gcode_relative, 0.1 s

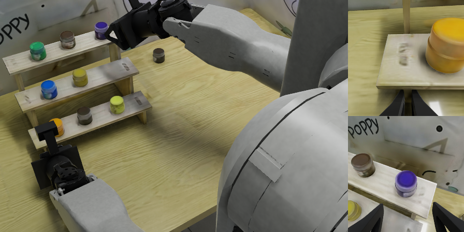R 741 -93 219, 84 18 -51, 21 -98 0, 58. L 673 167 22, 89 -17 -42, -19 -98 0, 8. Base. Camera -100 436 909, 54 -45 -71, -64 -77 0

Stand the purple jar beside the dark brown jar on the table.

T1 G91 G1 X1.8 Y1.4 Z0.3 A0.1 B0.0 C-0.1 S58.1
T2 G91 G1 X0.0 Y0.0 Z0.0 A0.0 B0.0 C0.0 S0.0
